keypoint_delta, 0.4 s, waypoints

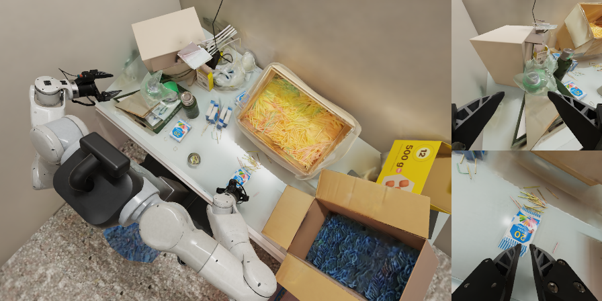R 48 1168 53, 27 88 39, 95 -18 -27, 18. L -499 999 502, 70 58 41, 51 0 -86, 82. Camera 1231, 0 98 20, 100 0 0

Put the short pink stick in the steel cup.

R552545453546470533540475502
